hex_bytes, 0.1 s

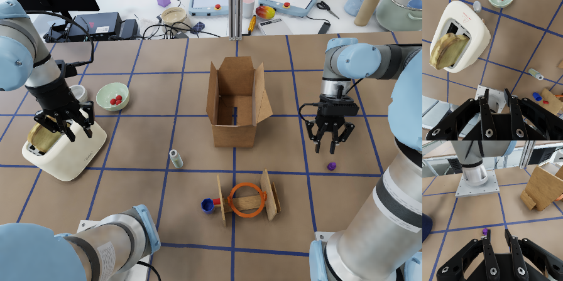R 305 697 346, -6 76 -65, -99 5 15, 39. L -399 522 331, -1 97 -25, 97 7 25, 41. Camera 775, -7 87 49, 100 8 0

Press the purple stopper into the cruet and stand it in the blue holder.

7D67D180B81B8187C88DC8177D07E87FE821841888
